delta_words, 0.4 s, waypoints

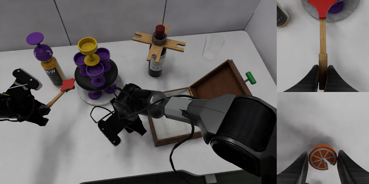R -39 653 266, -8 99 11, -69 -13 71, 36. L -280 556 273, 23 90 37, 83 1 -56, 11. Camera 694, 0 86 51, 100 0 0

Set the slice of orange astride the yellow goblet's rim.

R left 9 up 45 away 69 tipaway 11 cw 24 tipleft 21 close 1 L tipaway 0 close 11
